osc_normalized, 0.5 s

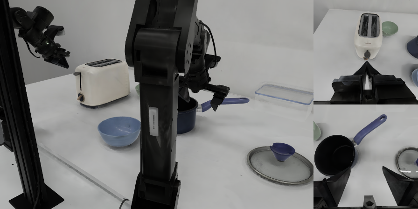R 348 -187 132, 50 9 -86, 7 -100 -7, 87. L 233 325 186, 66 6 -75, 9 -100 0, 0. Camera -300 -555 433, 71 59 -38, 64 -77 0

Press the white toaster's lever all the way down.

[-0.240, -0.321, 0.141, -0.045, -0.181, -0.049, -0.99, 0.000, 0.000, 0.000, 0.000, 0.000, 0.000, 1.00]
